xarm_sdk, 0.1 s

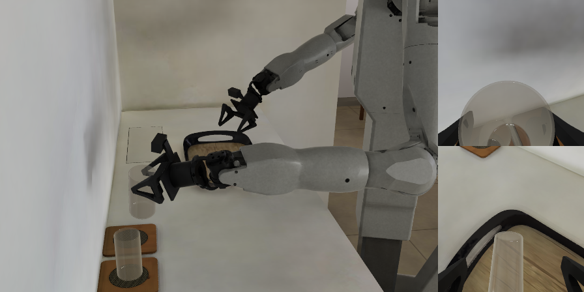R 531 -158 189, 49 62 -61, 80 -59 4, 89. L 637 498 283, 95 -13 -29, -8 -98 19, 65. Base. Camera 267 1529 813, 16 -91 -38, -98 -18 0
right.set_servo_cartesian([530.5, -157.7, 188.7, 176.1, -52.6, 56.6])
right.set_gripper_position(844)
left.set_servo_cartesian([637.0, 498.0, 283.3, 147.0, -69.9, 26.8])
left.set_gripper_position(614)
base.move(0.0, 0.0, 0.0)

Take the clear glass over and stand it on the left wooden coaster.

right.set_servo_cartesian([524.0, -165.4, 174.5, 180.2, -50.1, 53.2])
right.set_gripper_position(849)
left.set_servo_cartesian([638.6, 518.2, 268.4, 149.9, -69.0, 25.9])
left.set_gripper_position(472)
